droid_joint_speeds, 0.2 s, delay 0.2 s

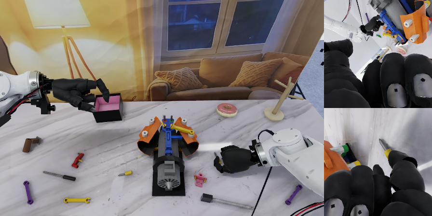R joints -52 -46 32 -53 -141 -8 -71, 484 -241 36, 59 16 -79, 7 -99 -14, 24, tips -54 -113 190, -44 -146 200, -50 -116 104, -25 -109 113, -14 -106 108. L joints 38 -37 -41 -71 -31 -32 -55, 486 180 328, -47 -81 -36, 88 -43 -20, 42, tips -28 111 211, -14 155 213, -23 116 122, -2 109 119, 11 106 111. Camera 88 -19 703, 71 2 -70, 1 -100 -2

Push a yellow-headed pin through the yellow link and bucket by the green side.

[0.03, -0.11, -0.02, 0.19, -0.03, 0.09, -0.03, 0.71, 0.000, 0.000, 0.000, 0.000, 0.000, 0.000, 0.000, 0.000, 0.000, 0.000, 0.000, 0.000, 0.000, 0.000, 0.000, 0.00, 0.00, 0.00, 0.00, 0.00, 0.00, 0.00, 0.53, 0.000, 0.000, 0.000, 0.000, 0.000, 0.000, 0.000, 0.000, 0.000, 0.000, 0.000, 0.000, 0.000, 0.000, 0.000]
